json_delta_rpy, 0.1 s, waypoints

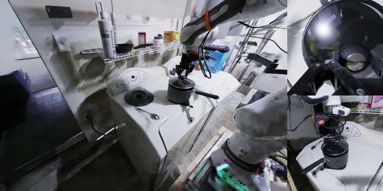R 451 -150 182, -2 2 -100, 33 94 1, 54. Camera 79 477 499, 65 -49 -58, -59 -81 1

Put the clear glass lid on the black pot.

{"arm": {"position": {"x": -1.6, "y": -3.0, "z": -12.7}, "rotation": {"roll": -1.0, "pitch": -1.1, "yaw": -0.2}, "grip": 0.17}}
